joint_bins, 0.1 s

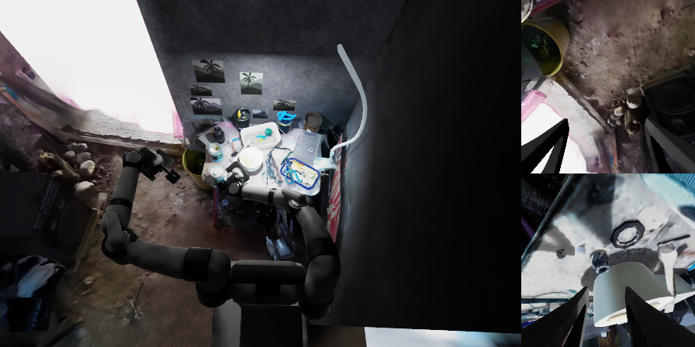R joints -60 -10 -85 -64 -43 44 -67, 531 109 57, 50 -20 -84, 72 63 28, 35. L joints -66 76 -55 -86 -20 -34 -74, 439 441 229, 11 18 -98, -82 57 1, 70. Camera -102 31 1292, 46 -1 -89, 3 -100 2

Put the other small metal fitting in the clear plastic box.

129 127 128 130 127 127 129 100 128 128 128 128 128 128 128 198
